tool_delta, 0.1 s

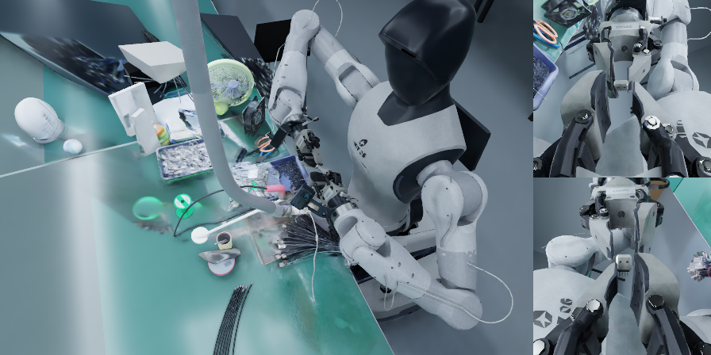R 148 834 647, 34 0 -94, -43 89 -15, 10. L 148 829 622, -36 4 93, 41 -89 20, 18. Camera 1121, 0 81 58, 100 0 0

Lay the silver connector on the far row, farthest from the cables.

R500500500500500500490 L499499503501500500501
